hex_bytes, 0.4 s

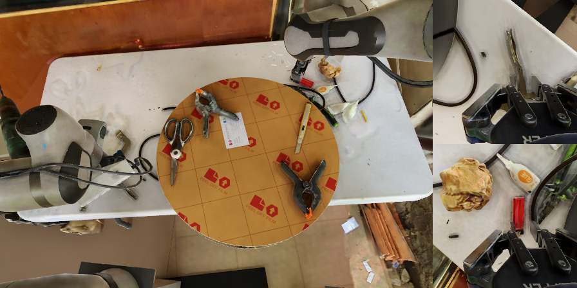R 233 734 569, 1 100 -2, -50 -2 -87, 34. L -330 743 234, 0 100 -1, -80 -1 -60, 36. Camera 763, -4 91 41, 100 5 0

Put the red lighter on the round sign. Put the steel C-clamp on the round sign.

80180480E8008008009DB80380180D80080080095E
